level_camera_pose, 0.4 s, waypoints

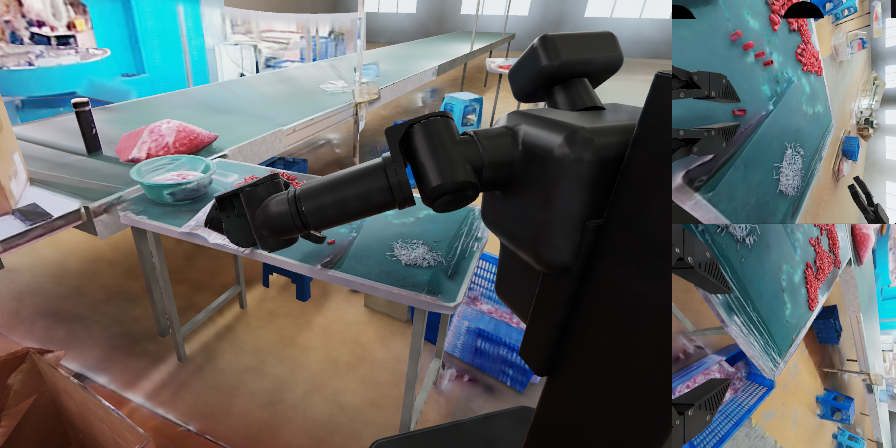R 522 530 1060, -33 61 72, 91 1 41, 108. L -43 596 1030, 72 55 42, 51 0 -86, 29. Camera 635, 0 47 88, 100 -1 0
R630633515467561572591501541108 L489649508572555542551500414029

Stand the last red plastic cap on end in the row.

L495653511572555543551500414030
